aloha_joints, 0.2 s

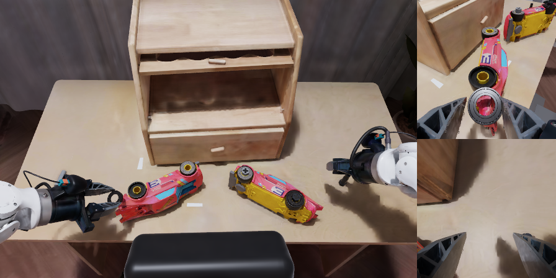R joints -51 -1 26 -104 105 31 -7, 425 -365 107, 51 24 -82, 6 -97 -25, 55. L joints 62 4 -25 -115 -56 -1 -27, 338 222 132, 39 -67 -62, -86 -51 0, 37. Camera -4 2 853, 58 -2 -81, -2 -100 1
[1.077, 0.076, -0.433, -2.015, -0.978, -0.018, -0.476, 0.43, -0.884, -0.021, 0.454, -1.811, 1.824, 0.546, -0.122, 0.64]

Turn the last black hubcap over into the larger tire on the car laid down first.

[1.077, 0.076, -0.433, -2.015, -0.978, -0.018, -0.476, 0.00, -0.894, -0.057, 0.440, -1.786, 1.685, 0.543, -0.213, 0.65]
